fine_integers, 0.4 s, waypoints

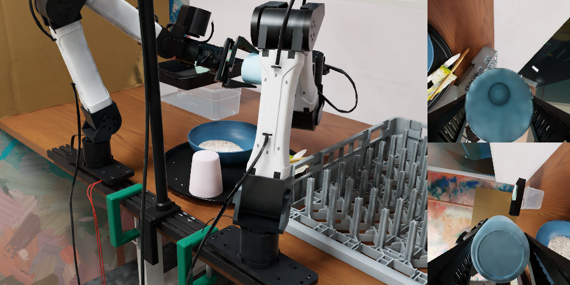R 363 53 226, 36 93 8, 16 3 -99, 66. L 358 92 228, 69 -66 -29, 43 6 90, 73. Camera -522 -701 546, 63 67 -40, 73 -68 -1
36324,5310,22648,-14933,1695,-4071,6597,35769,9198,22838,15694,10292,3165,7318

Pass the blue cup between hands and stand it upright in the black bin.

36195,5038,22614,-14963,1665,-4086,9384,35731,9446,23080,15677,10231,3204,5484
